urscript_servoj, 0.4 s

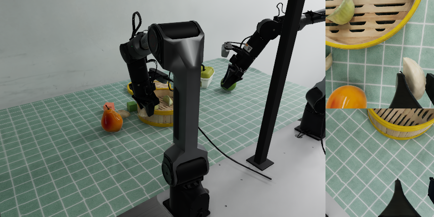R joints 45 75 -54 -1 44 2, 228 -73 162, 34 34 -88, 69 -72 -1, 37. L joints -8 94 -67 -14 61 86, 314 208 101, 6 -21 -98, -100 -6 -5, 29. Camera -335 594 511, 72 -50 -47, -57 -82 0
servoj([0.7843, 1.3160, -0.9461, -0.0168, 0.7736, 0.0333]) # right
rq_move(161) # right
servoj([-0.1414, 1.6352, -1.1610, -0.2439, 1.0696, 1.4927]) # left
rq_move(182) # left

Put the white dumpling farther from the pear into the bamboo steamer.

rq_move(160) # right
servoj([-0.2072, 1.7819, -1.3904, -0.2315, 1.0900, 1.2196]) # left
rq_move(187) # left
